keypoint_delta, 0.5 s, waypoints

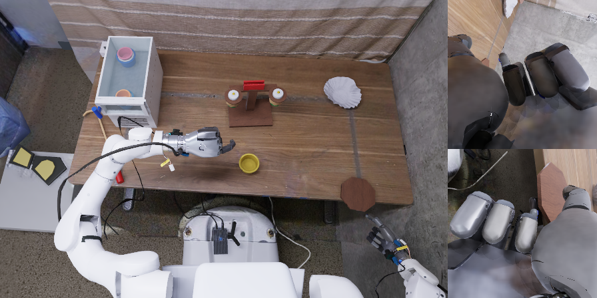R 591 1188 188, -65 12 75, -25 -97 -6, 50, tips -53 -135 234, -54 -195 235, -22 -142 136, 2 -144 130, 17 -149 127. L 10 939 406, 43 65 63, 84 -54 -3, 46, tips -76 142 216, -75 196 217, -40 149 120, -16 154 117, 1 158 112. Camera 1221, 1 93 38, 100 -1 0

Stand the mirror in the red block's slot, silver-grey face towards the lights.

R491519493513479516530485520 L518490504513493494507499501t500500500i500500500
